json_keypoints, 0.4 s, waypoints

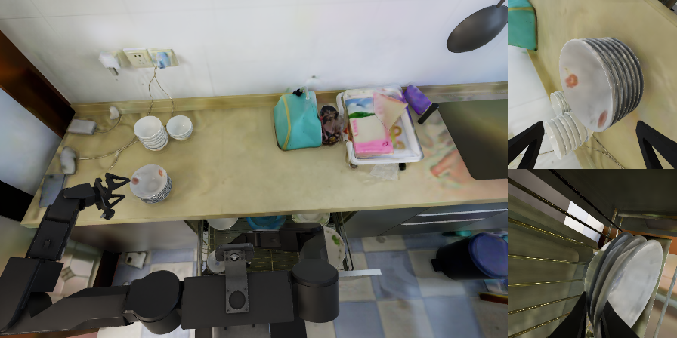R 185 97 -287, -37 69 -63, -29 55 78, 11. L 387 418 158, 44 -65 -62, -35 52 -78, 89. Camera -11 -49 1021, 46 -2 -89, -7 -100 -1
{"right": {"points": [229.4, 14.9, -211.6, 189.3, 88.7, -298.7, 180.4, 105.7, -274.7]}, "left": {"points": [333.9, 495.5, 232.5, 368.4, 446.0, 115.3, 406.1, 389.9, 200.8]}}

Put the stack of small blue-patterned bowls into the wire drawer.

{"right": {"points": [220.6, 15.7, -215.7, 178.3, 89.8, -301.0, 170.9, 103.9, -281.2]}, "left": {"points": [333.8, 495.5, 232.4, 368.0, 446.5, 114.5, 406.3, 389.4, 201.4]}}
